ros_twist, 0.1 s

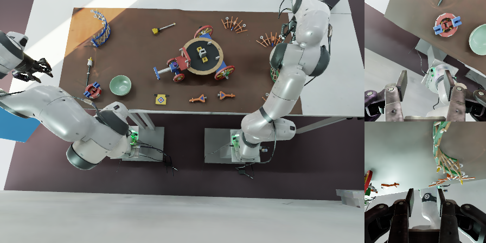R 515 -570 203, -59 23 -77, -35 -94 -1, 37. L 168 650 367, 1 0 -100, 51 -86 1, 55. Camera -219 11 1142, 25 1 -97, 3 -100 0

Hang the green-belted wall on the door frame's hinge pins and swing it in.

right_twist: {linear: {x: -0.002, y: -0.047, z: -0.121}, angular: {x: 0.05, y: 0.11, z: 0.00}}
right_gripper: {position: 0.036}
left_twist: {linear: {x: 0.000, y: 0.000, z: 0.000}, angular: {x: 0.00, y: 0.00, z: 0.00}}
left_gripper: {position: 0.055}
